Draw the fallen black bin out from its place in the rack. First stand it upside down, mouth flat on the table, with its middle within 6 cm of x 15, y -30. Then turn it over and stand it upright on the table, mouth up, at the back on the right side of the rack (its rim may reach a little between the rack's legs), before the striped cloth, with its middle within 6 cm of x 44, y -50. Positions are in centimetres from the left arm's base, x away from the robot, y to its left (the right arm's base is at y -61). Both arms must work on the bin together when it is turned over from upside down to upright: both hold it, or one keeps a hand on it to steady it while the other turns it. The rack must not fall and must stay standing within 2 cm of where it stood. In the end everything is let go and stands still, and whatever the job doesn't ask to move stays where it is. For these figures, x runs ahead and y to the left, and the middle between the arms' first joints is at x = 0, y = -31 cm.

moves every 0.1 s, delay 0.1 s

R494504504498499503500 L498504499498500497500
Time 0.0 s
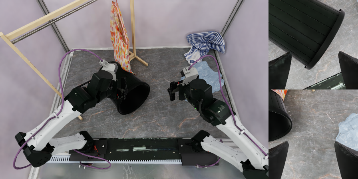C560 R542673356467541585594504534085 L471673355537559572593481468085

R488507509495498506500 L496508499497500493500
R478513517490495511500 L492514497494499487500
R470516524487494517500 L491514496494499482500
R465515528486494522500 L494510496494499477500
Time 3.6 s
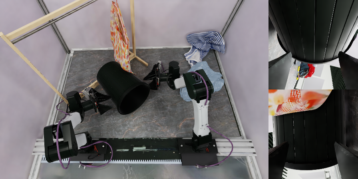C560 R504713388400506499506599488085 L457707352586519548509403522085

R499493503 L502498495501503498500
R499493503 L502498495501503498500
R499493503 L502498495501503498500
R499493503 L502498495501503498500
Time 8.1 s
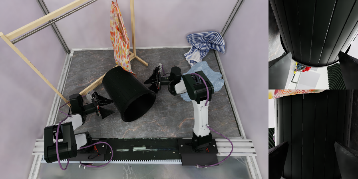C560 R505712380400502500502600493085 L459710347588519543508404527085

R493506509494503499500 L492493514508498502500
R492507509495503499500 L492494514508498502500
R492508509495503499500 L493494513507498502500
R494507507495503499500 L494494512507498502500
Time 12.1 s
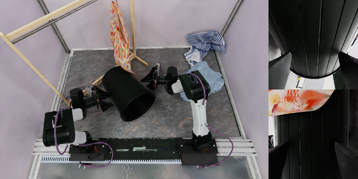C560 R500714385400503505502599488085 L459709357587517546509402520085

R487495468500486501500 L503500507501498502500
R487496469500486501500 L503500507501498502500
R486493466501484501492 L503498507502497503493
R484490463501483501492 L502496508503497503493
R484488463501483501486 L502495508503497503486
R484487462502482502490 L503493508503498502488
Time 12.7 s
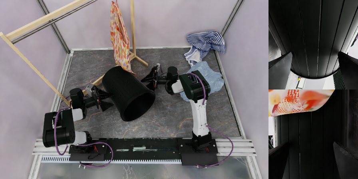C560 R500714385400503505502599489079 L459709357586518547509402520082

R484487462502482502492 L503494508503499502489
R482486461502481502500 L503494508503499502495
R482487460502481502500 L504494507503499502500
R482487460502481502500 L504495507504499502500
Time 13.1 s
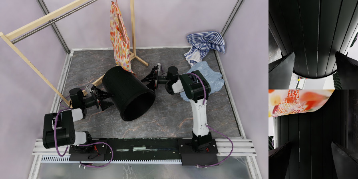C560 R501714386400503506502599488073 L459709358586518547510403520073

R482487460502481502500 L504495507504499502500
R482487460502481502500 L504495507504499502500
R482487460502481502500 L504495507504499502500
R482487460502481502500 L504495507504499502500
R483485456502481501500 L505493502503500502500
R484484451502481501500 L506491498502500503500
R487480443502481501500 L508488490501501503500
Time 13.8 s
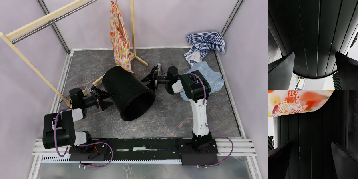C560 R501714385400503506502599488072 L458708358586519548510403521073

R490478436501481501500 L510486483501503502500
R494474429501481501500 L513483474500504501500
R497473424501482501500 L515483467500505500500
R500473420502482501500 L518483461500507500500
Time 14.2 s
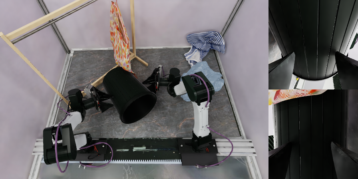C560 R503710379400503507502599486072 L459704353586520548511403522072

R496479431503482501500 L515490471500506500500
R498480431503482501500 L515492472499506500500
R495485439503482501500 L512496480499505499500
R500482432504483501500 L514493475501506499500
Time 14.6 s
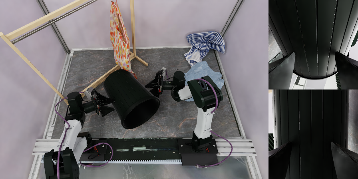C560 R506705369400503508502599486072 L463699344588520544512403519072

R503476430508483502500 L515490473503507500500
R504476430508484502500 L516490473504507500500
R506473430512485502500 L517489475507508501500
R508473432514486502500 L517487479510509501500
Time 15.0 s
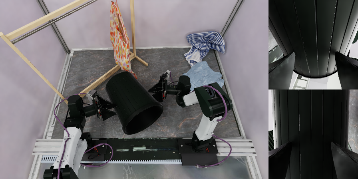C560 R511698359401502511501600493072 L467694334591517538514401511072

R505479439511486501500 L513490486508507501500
R504477441515487501500 L512488491512506502500
R505478443517487501500 L511487496516505502500
R507478441521488500500 L512487498522505503500
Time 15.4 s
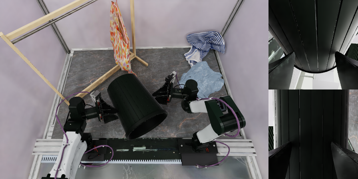C560 R515691351401500516501600505072 L471690326596513526513401500072

R508478441524487499500 L511487501527504503500
R506482445525487498500 L509488506529501503500
R505488447524486496500 L508489510531499503500
R503495450522486495500 L507491512531497502500
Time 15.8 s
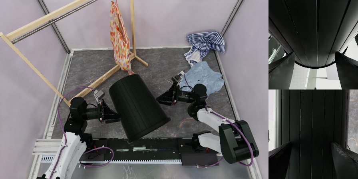C560 R519682343402497519502596529072 L474687321598509515512403479072

R502499452521486494500 L506492513532496502500
R501504455521485493500 L505491514534495501500
R500507458521485492500 L504491515535494501500
R499510462521485491500 L504491515537495501500
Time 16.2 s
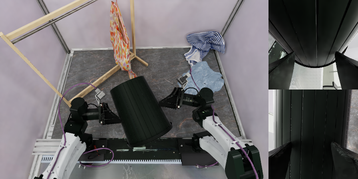C560 R521677335402496519507583555072 L475687319599507510510412454072

R499511465521485490500 L504491514538496500500
R498514469521485490500 L504491514539498501500
R498517471521486490500 L504491514539499500500
R498519476522486490500 L504491515540500501500
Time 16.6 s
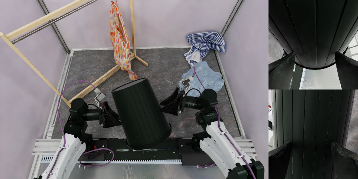C560 R522675330401499515510565575072 L475688320599506510511427433072

R498522479522487490500 L504491515540502501500
R498524484522488490500 L505491517540503502500
R498525488522489491500 L506490517540505502500
R498526492523489491500 L507489519540506502500
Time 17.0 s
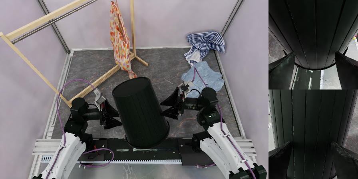C560 R522678329401503511511546588071 L475690323599508510512444418072

R498526496524489492500 L507488520540508502500
R496527500525489492500 L508489521540509502500
R496527503525489493500 L509490521539510502500
R495521500519490495500 L509485514533510500500
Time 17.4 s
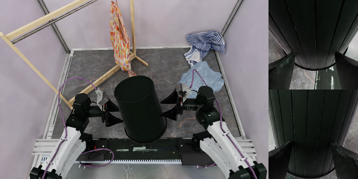C560 R522683332401509510512523597071 L475694329599512511514467407072

R495518499516490496500 L509482511530510499500
R494515498514490497500 L510480507527511498500
R494515497512490498500 L511482505524512498500
R494514496509490498500 L511483503521513497500
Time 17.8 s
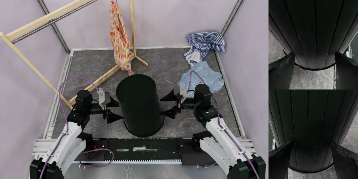C560 R522689336401513511511504599071 L475696336598517514516488402072

R494510492507490500500 L512482498518513496500
R494507490506490500500 L512481496516513495500
R493506490506490501500 L512480495516513495500
R493507491507490501500 L513481496516514495500
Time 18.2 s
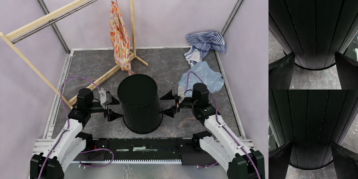C560 R522691338402515511511500599071 L475698339597519515516493402071

R493507492507490501500 L513482496516514495500
R493506490506490502500 L513481494514514495500
R493503487504490502500 L513478491513514494500
R494502485503490503500 L513476489512514493500
